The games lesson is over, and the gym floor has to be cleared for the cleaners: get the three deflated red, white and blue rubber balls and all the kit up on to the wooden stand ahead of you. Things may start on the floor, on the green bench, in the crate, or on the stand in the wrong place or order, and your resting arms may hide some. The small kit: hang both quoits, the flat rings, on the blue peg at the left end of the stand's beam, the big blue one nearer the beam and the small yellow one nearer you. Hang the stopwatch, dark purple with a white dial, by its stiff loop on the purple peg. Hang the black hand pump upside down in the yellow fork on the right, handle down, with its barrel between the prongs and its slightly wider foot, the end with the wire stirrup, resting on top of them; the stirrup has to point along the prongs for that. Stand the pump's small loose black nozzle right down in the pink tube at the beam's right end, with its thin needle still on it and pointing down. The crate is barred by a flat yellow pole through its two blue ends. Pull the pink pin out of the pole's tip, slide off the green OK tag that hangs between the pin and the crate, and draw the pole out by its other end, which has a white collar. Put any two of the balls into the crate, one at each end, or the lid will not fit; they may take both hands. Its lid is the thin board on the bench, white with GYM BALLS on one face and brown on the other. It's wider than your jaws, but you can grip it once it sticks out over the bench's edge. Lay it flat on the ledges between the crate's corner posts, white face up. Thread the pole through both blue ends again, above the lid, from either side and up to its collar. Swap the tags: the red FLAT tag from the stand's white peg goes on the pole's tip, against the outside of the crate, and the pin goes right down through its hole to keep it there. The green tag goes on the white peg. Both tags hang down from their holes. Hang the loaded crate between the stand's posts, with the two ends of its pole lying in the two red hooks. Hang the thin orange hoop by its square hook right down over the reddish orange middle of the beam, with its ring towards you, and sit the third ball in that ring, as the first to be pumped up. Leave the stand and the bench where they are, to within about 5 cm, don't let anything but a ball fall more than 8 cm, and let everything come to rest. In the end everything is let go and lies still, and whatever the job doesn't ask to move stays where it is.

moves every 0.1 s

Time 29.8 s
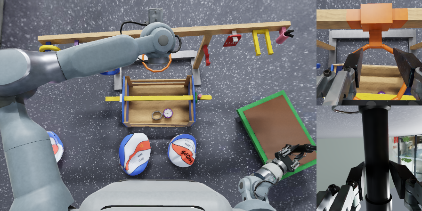C577 R650738259583518553446500584034e576675143 L492697359496587550600500507042e412617289

R501496501
R501498501
R500499500
hold
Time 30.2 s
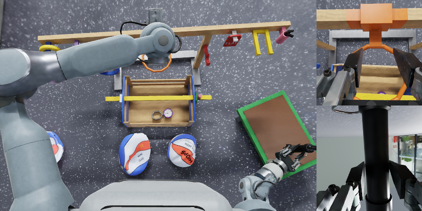C577 R650738259583518553446500584034e576674143 L492697359496587550600500507042e411617289

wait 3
R497493504504499503490 L493500501503497495500
R493487508507499506490 L486501501507494491500
R490477512510498510490 L479504500508492488500
R487472516512497513490 L482505497508492486500
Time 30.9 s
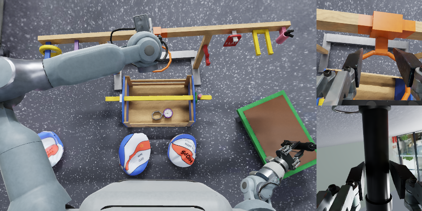C577 R647732262579522557445484582034e575672141 L486697361503581559597484516042e401620284

R486468518513497513490 L479504498508491486500
R485469518513497513490e493490491 L480504498508491485500
R485469517513497513490e491491491 L480504498509491485500
R486468516513498513490 L479505497509491486500
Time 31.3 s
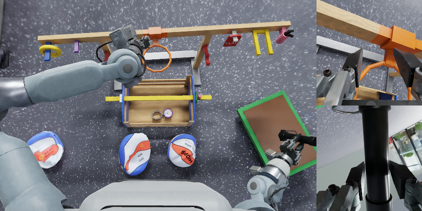C577 R641721269572527564448459575034e574667137 L478697362510570571588461526042e388627275

R485468516513497513490 L480506497508492486500
R485469517513497513490 L478506498508492486500e473527473
R487473514513498513490 L473508497508492486500e472530467
R488474514514498513490 L470512494508492485500
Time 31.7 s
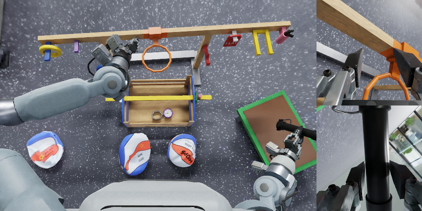C577 R635709275564528572457435563034e573664135 L468699362515556582575440528042e377637263

R490479511513498513490 L467514492508493486500
R491482510513498512490e499493496 L467516491507495488500
R493486507514498512490e500493496 L466517491507496489500e478521458
R494490506514498513490 L465517491506496490500e481521458
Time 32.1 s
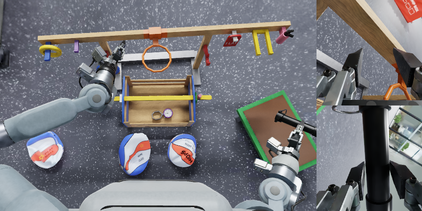C577 R631703279557525578469419549034e572662133 L457702360518543588562425524042e369644250

R496494504513499513490 L464518491505496491500
R496495503513500512490e499496498 L464517493506496491500
R496494504514500513490e504494498 L463518493506496491500
R494496504513498513490 L462520492506496491500e492510469
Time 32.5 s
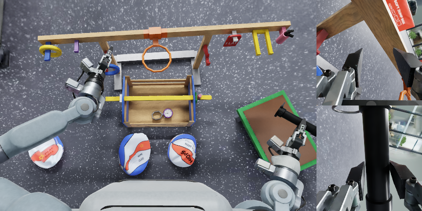C577 R629699281552519583486406531034e570661133 L445708356520531593549415518042e363647237

R494497504513498513490 L461518493506496492500e494511471
R497495503513500513490 L461520492505496492500
R496494504514500513490e507497500 L462518493506496491500
R496494504514499513490e513494500 L462519493506497492500
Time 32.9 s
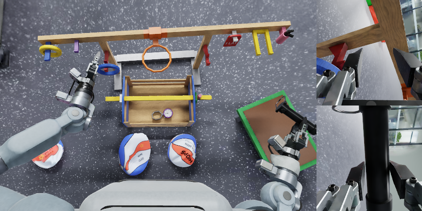C577 R628696282548511587505401510034e568663133 L431713353519518596535407511042e362651227

R493499504513498513490 L462519493505497493500
R494498504513499513490 L461518493505496493500e501514481
R494496505514499513490e506502503 L461515493505495494500e502516480
R494495505514499513490e512499503 L460515492505495494500
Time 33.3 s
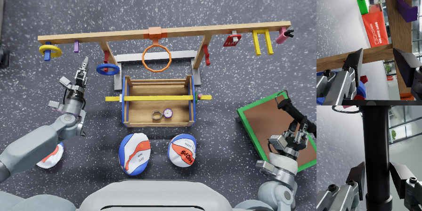C577 R626694284545503589524403491034e569664133 L417718350516508598524403504042e362656220

R492498505513498513490 L461511492504495496500
R493497505514498514490 L461511492503495497500
R494496506514499514490e506507506 L462506492503495499500e500506482
R494498508514499514490e512507507 L460505492502494501500e500506479
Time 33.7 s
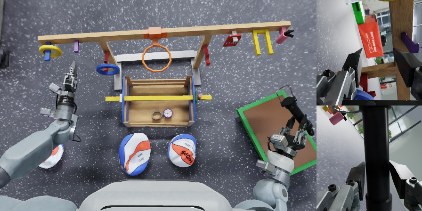C577 R624691285545494589542414473034e570666135 L403721347510501600519402499042e362658216

R491504516513498514490 L461502491501493501500
R491508522513499514490 L462500491500493502500
R491511528512500514490 L462498491500493504500
R491515531511500514490e511529528 L462498492500493504500e498498483
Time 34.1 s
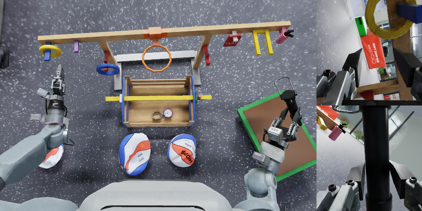C577 R621695295546487588560432458034e571677144 L386721343499500600523403500042e361656211

R491516532510500512490e515527529 L466498502500494503500e502506484
R489517533508499510490 L468499511500494502500
R490517532507499511490 L480498520500496502500
R492517532507500511490 L492499524
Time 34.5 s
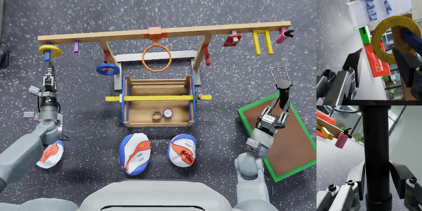C577 R618701307549485586569447451034e573688156 L377721347492500600525403502042e363659208

R492517532508500510490e503524533 L498498516e507516497
R491517532508500510490e506521534 L497500505e506512492
R490517533507499510490 L495502499
R490517533507499510490 L497501500
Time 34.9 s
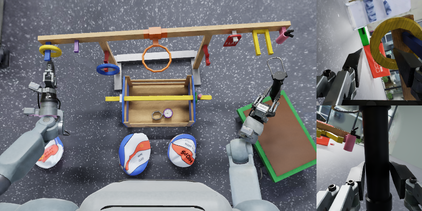C577 R615708319552483584576463446034e573697169 L377720350492500600525403502042e364663207

R492517532507500510490
R492518532507500510490e501515536
R491517533508499510490e504513537 Le503505494
R490516532507499509490 Le503506493
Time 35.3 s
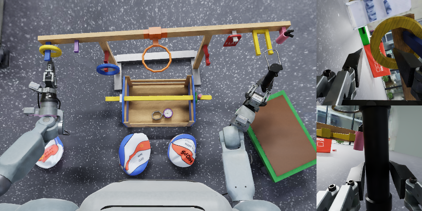C577 R613715331554482582580480443034e572703182 L377720350492500600526403502042e365664206

R493511520504500506490 L498500499
R495509517504500505490e505504520
R496509517504500506490e509503521
R493508519503499505490
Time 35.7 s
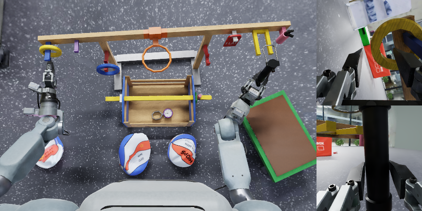C577 R611719338557483581580490441034e571706191 L376720350492500600526403502042e365664206

R494506515503499504490
R495506511503499503490 Le503506494
R496505509503499503490e507500512 Le503506494
R496505509502499503490e510499511
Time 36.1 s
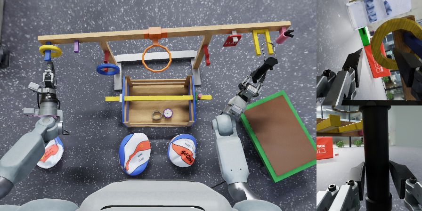C577 R610721342557483580581496441034e571706196 L376720350492500600526403502042e366666205

R495502509
R495502508502500502490
R497503507502500502490
R497503506e506499508
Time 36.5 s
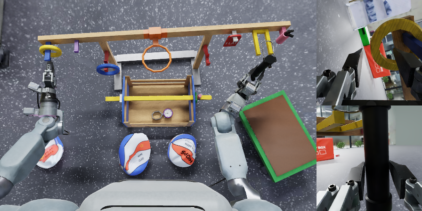C577 R610722345558483580581499441034e572707199 L376720350492500600526403502042e366666204

R498502503e508498505
R497499502
R497499502
R498499501
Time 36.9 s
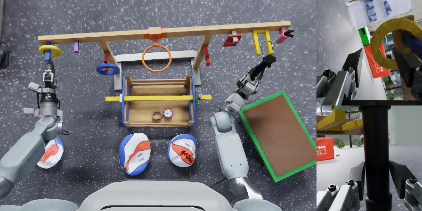C577 R609723345558483580581499441034e573706200 L376720350492500600526403502042e366666204

R498499501
hold
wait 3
R499500506
R499501511
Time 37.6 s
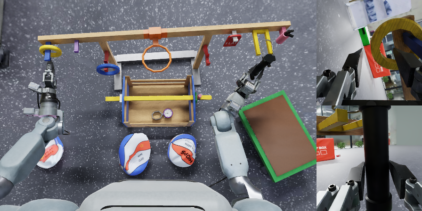C577 R609722347557482580581499442034e573706202 L376720350492500600526403502042e366666204

R498501514
R498501514
R498501514
R499501514e505499515
